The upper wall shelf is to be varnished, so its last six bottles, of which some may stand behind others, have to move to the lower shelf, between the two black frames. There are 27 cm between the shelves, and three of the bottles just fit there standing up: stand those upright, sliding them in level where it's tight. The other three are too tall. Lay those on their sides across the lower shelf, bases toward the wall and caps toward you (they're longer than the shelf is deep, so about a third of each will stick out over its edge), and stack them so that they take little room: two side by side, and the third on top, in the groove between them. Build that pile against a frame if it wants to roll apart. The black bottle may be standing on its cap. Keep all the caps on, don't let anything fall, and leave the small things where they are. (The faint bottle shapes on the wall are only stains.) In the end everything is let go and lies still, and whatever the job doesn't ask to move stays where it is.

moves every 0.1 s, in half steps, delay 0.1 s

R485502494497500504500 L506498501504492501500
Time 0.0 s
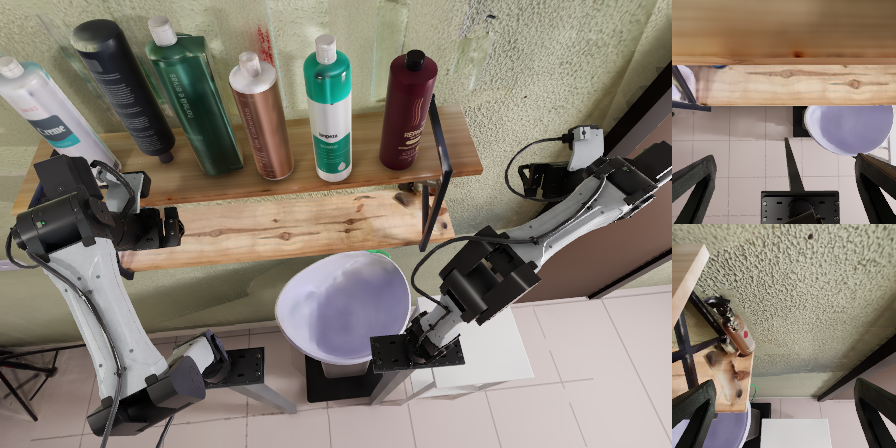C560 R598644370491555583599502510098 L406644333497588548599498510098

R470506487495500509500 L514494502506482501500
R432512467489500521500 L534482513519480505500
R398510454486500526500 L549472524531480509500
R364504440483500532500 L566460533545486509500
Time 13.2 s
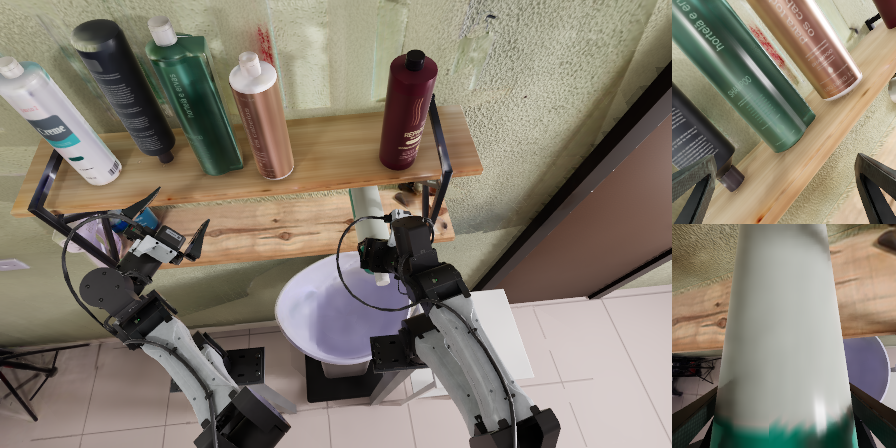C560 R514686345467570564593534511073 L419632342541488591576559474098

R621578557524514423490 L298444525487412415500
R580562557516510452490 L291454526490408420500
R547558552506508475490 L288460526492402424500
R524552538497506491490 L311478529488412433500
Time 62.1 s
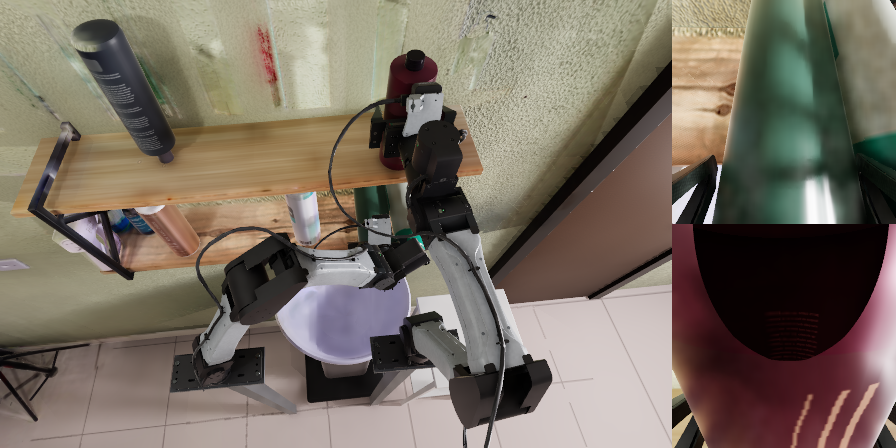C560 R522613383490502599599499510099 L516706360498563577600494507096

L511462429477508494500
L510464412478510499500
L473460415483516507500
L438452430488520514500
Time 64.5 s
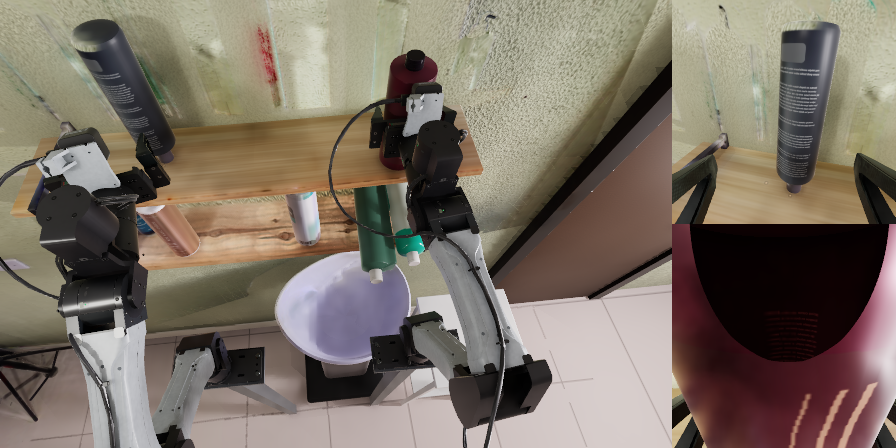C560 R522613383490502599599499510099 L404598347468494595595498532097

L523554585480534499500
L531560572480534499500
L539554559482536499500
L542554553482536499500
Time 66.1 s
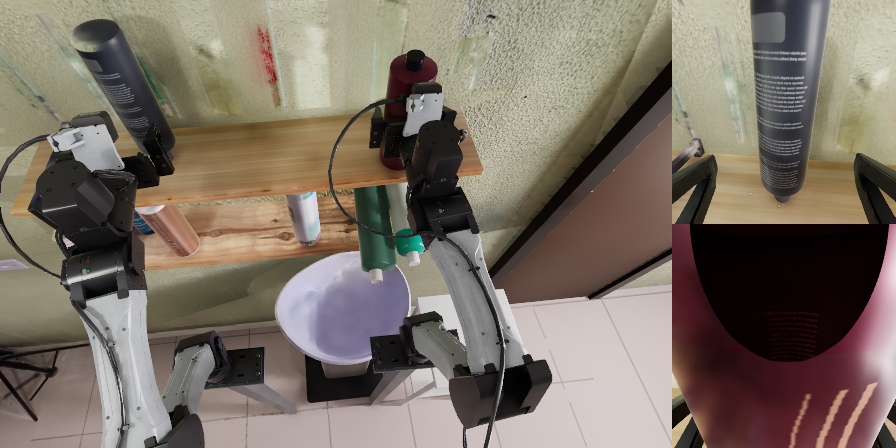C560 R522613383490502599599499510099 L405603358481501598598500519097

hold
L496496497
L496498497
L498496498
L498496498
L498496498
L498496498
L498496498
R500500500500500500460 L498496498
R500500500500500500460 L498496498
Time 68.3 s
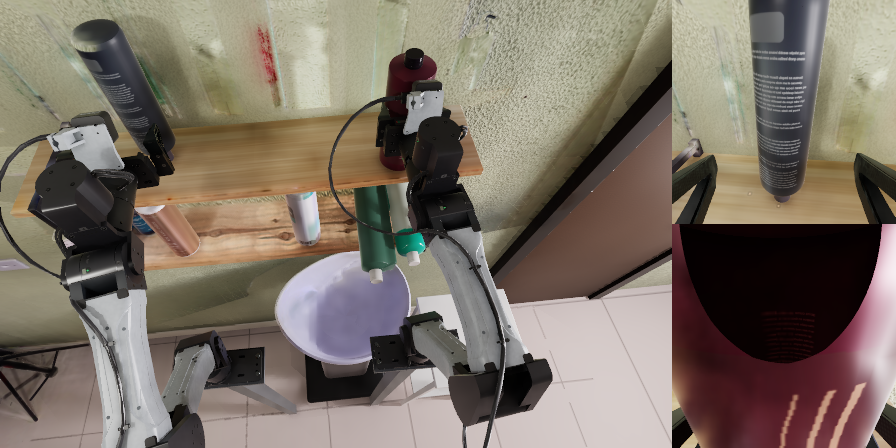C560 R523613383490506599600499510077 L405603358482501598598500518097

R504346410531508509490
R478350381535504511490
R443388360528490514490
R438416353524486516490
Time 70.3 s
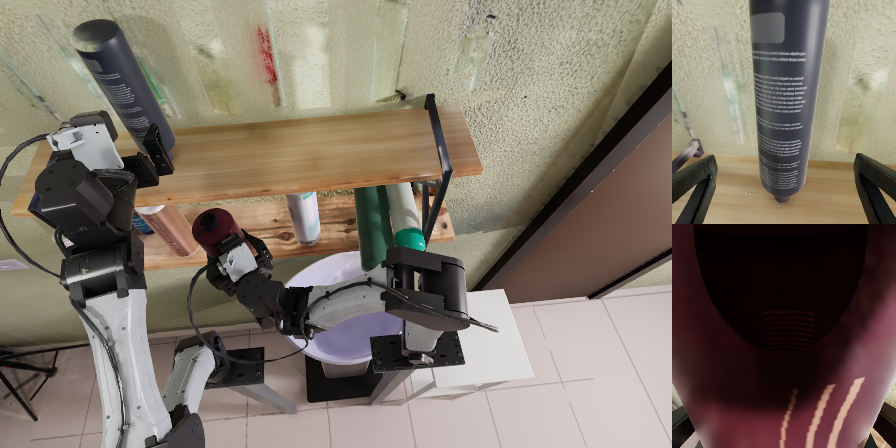C560 R431664336440506580580493560077 L405603358482501598598500518097

R420570504505486507490
R432526520505490517490
R456476534506498527490
R478450551505508531490
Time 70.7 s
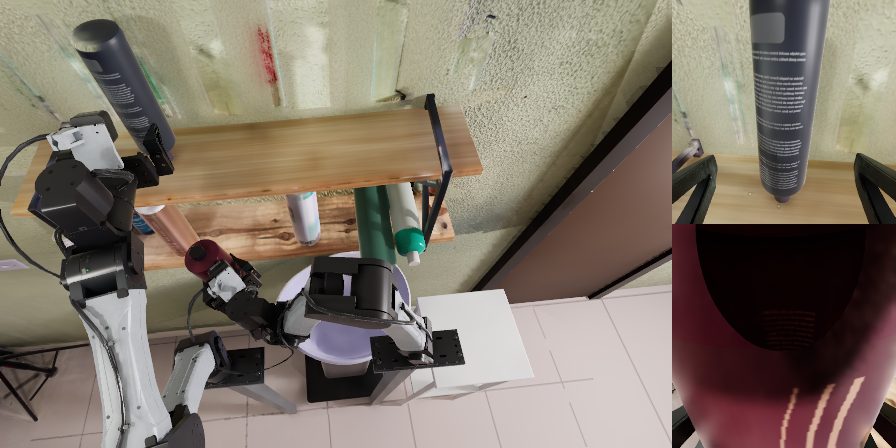C560 R420689335435512575573486566077 L405603358482501598598500518097

R492436541504508529490
R492436525504506525490
R488434510504502525490
R487434504504502525490
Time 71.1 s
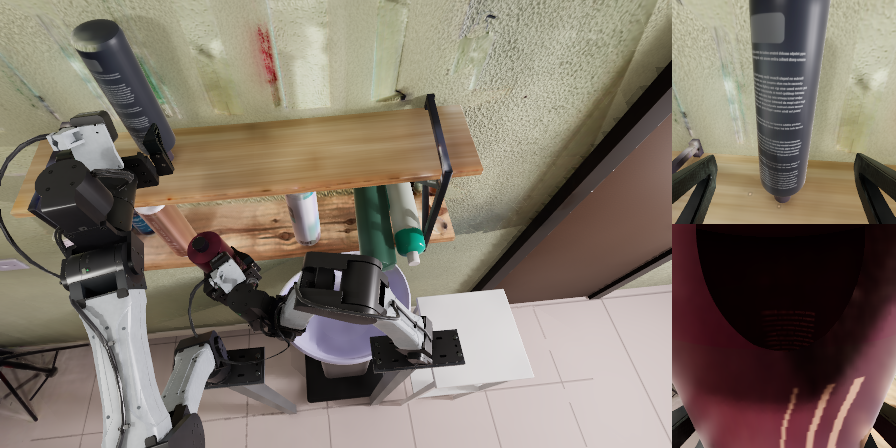C560 R420691341437510577576487564077 L405603358482501598598500518097

R487434504504502525490
R487434506504502525490
R489442504503502519490
R495462503502502512490
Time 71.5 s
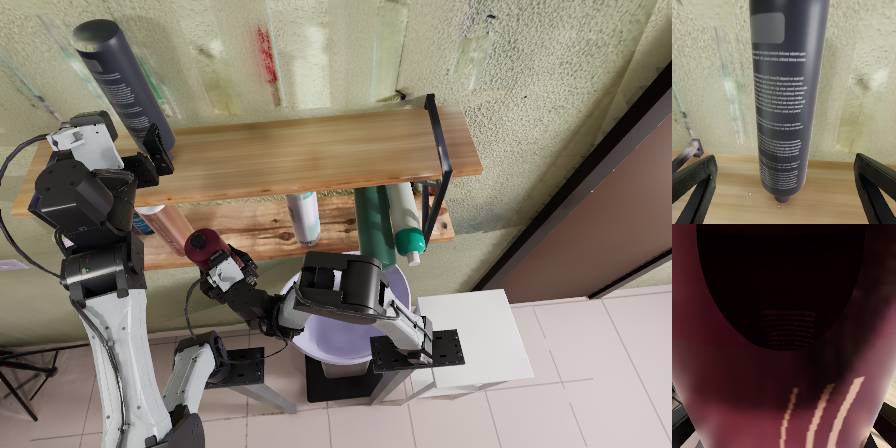C560 R419686341436505577576492564077 L405603358482501598598500518097

R502474502501502506490
R504478503
R504480503
R502480502
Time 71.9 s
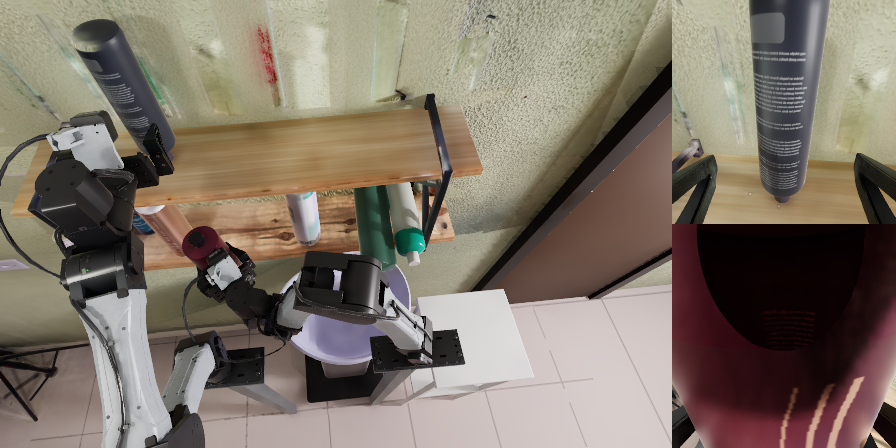C560 R418685341436504577577493564077 L405603358482501598598500518097

R502480500
R502480500
R502484500
R500492500
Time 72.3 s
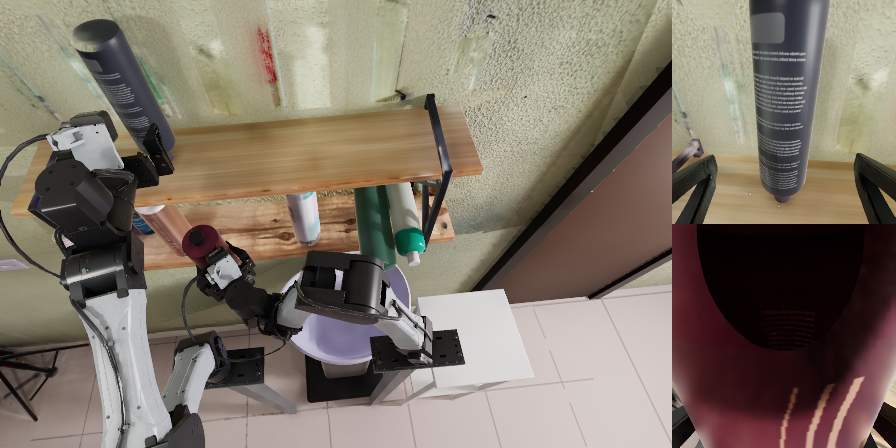C560 R418683341437503577577494563077 L405603358482501598598500518097

hold
R500504500
R500504500
R500504500
R500504500
R500504500
R500504500
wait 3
R501504516
R505504533500502500490
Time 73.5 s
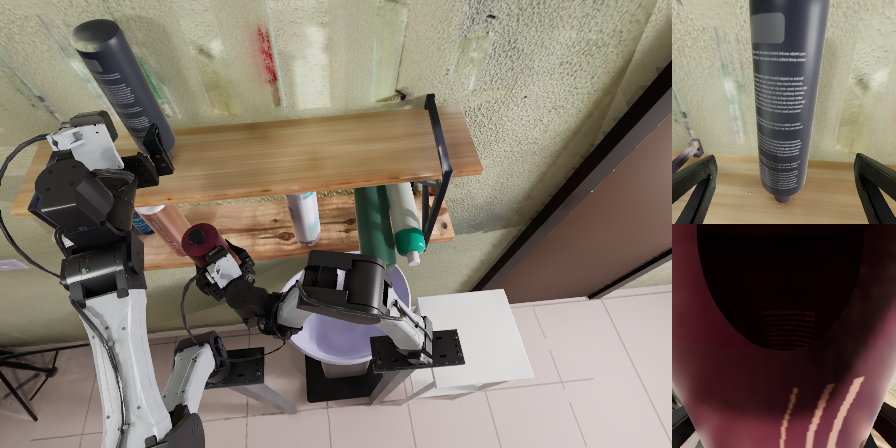C560 R418682341437502577577495563077 L405603358482501598598500518097

R509512548500502498490
R510522550499504496490
R509536546497502493490
R506548539497498491490
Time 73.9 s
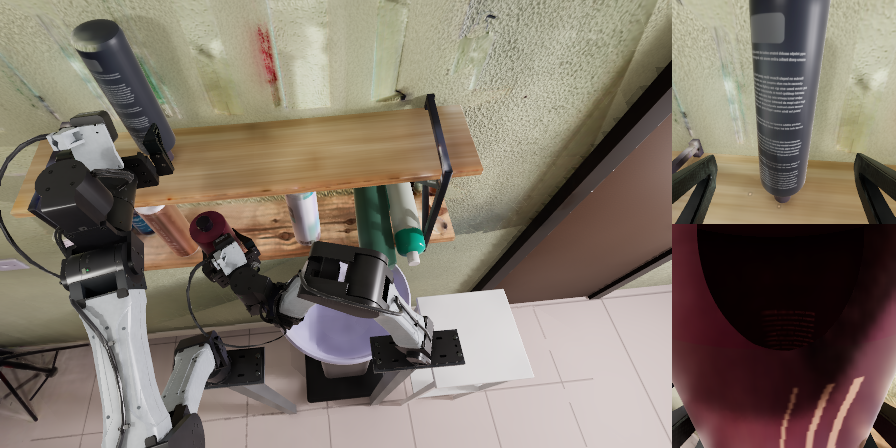C560 R422682350441502581580495559077 L405603358482501598598500518097

R507542546497498493490
R509538556496498497490
R513526563496500501490
R512516567497500504490
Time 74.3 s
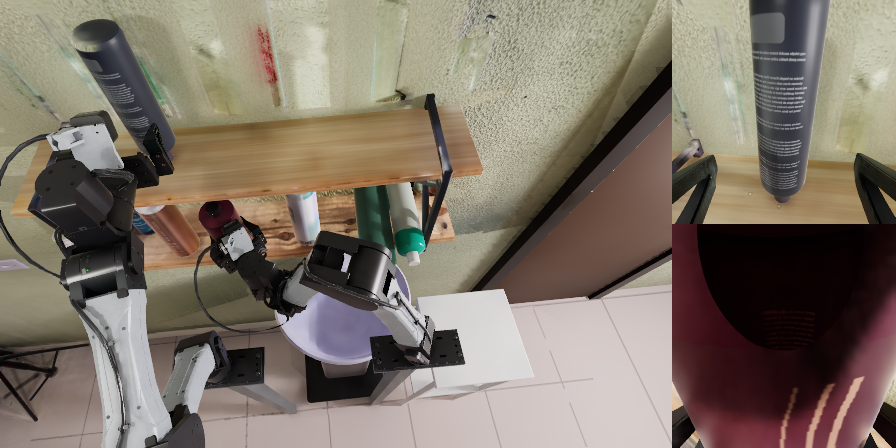C560 R425682359443502582582495557077 L405603358482501598598500518097

R507516556497498504490
R503520545497496504490
R494526523496494501490
R487528506496494501490
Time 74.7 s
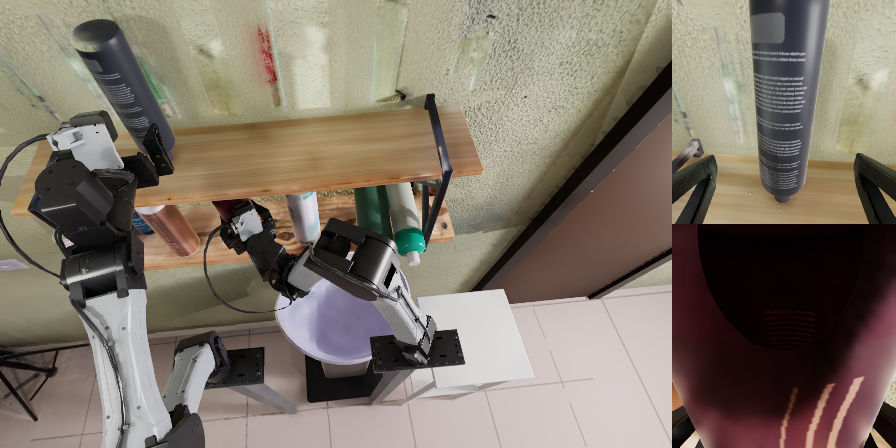C560 R430681370446501584584496554077 L405603358482501598598500518097

R483530495496492499490
R483532493496492499490
R483532493494494499490
R484532496494494499490
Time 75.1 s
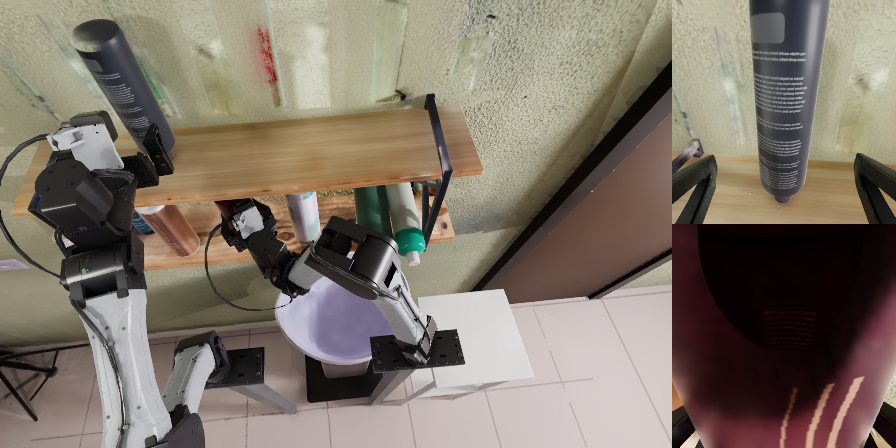C560 R429680371445501584584496554077 L405603358482501598598500518097

R488528496496496499490
R492520497
R496508497
hold
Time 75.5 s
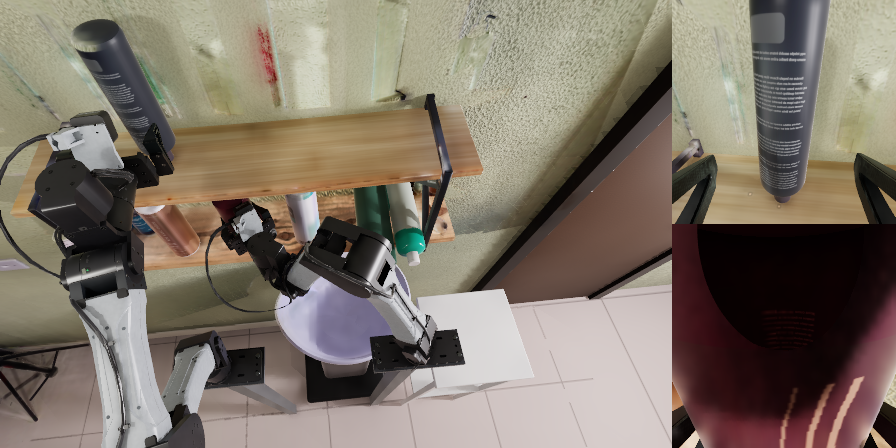C560 R428685371444503583583496556077 L405603358482501598598500518097

R500494500
R500496500
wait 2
R504518501499500496490 L496502516500498500500
R504540499495500491490 L489504531500496500500
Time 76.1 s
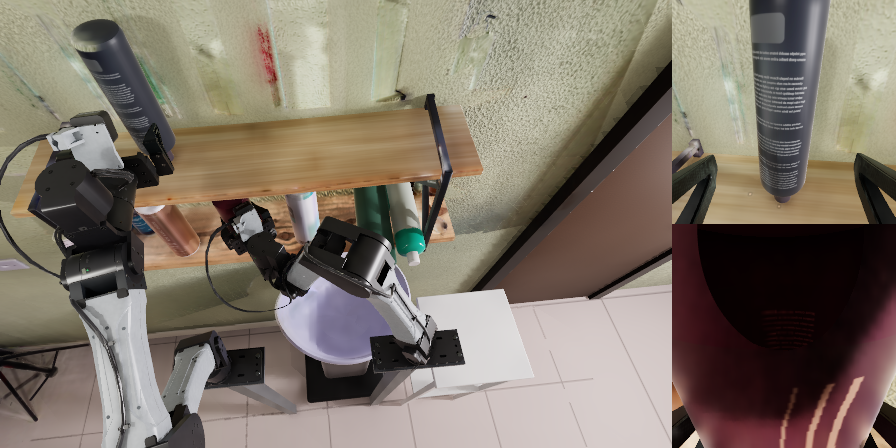C560 R428684371444503583583497556077 L405603358482501598598500518097

R507552497494500489490 L487506557
R509560497494500487490 L485508573
R509556497494500487518 L490504577
R509556497494500485518 L493500574
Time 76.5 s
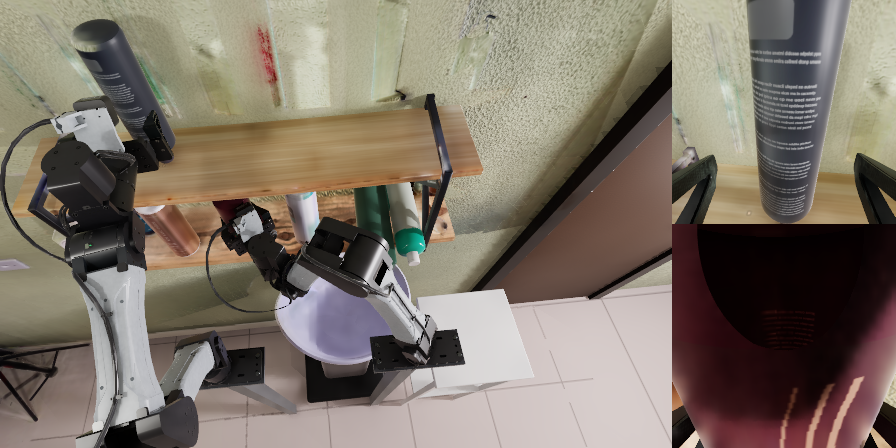C560 R428685371444502583583498556077 L402604368480502598598500520097

R509556495492500485515 L494498566
R513578494490500476500 L495492558
R531582481488504474500 L499486546504502501500
R545582469488508474500 L501488543
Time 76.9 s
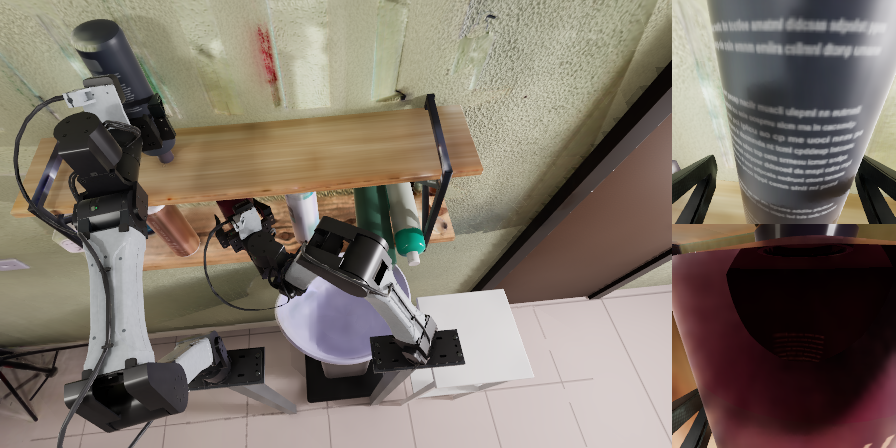C560 R427682371444497583583500556093 L400605380480504598598500520097

R562574439487506480500 L506492525
R574554416490504488500 L508492511
R576512403482492501505 L512492504504502501460
R573488398471482506505 L510490502504502501460
